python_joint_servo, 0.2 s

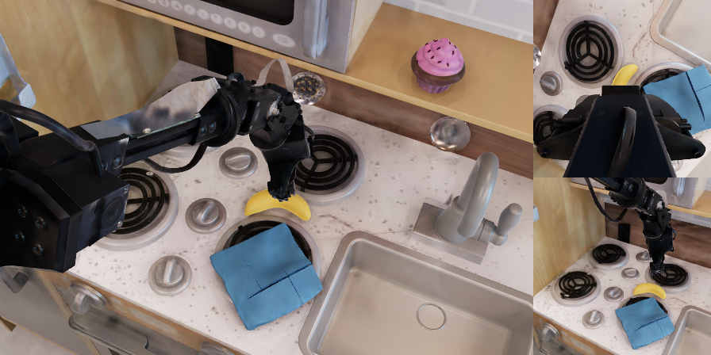R joints -9 29 4 0 39 54, 413 -71 128, 29 -7 -95, -86 -46 -23, 43. Camera 33 -215 688, 53 23 -82, 40 -92 0
arm.servo_j([-0.159, 0.499, 0.071, -0.003, 0.673, 0.945])
arm.gripper.move(0.043)

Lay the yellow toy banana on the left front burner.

arm.servo_j([-0.122, 0.670, -0.031, -0.003, 0.670, 1.105])
arm.gripper.move(0.042)
